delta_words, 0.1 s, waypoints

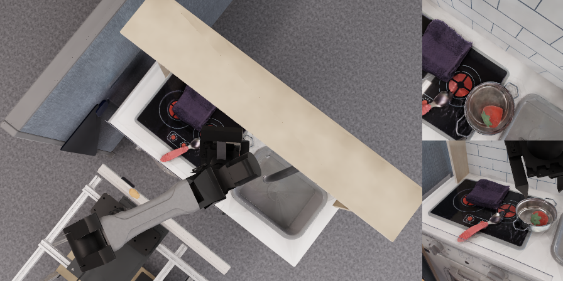R 34 1132 34, 16 86 49, 99 -14 -8, 65. Camera 1251, -1 100 8, 100 1 0

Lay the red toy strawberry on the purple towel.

R right 5 down 27 away 3 tipnear 3 ccw 6 tipleft 1 close 1
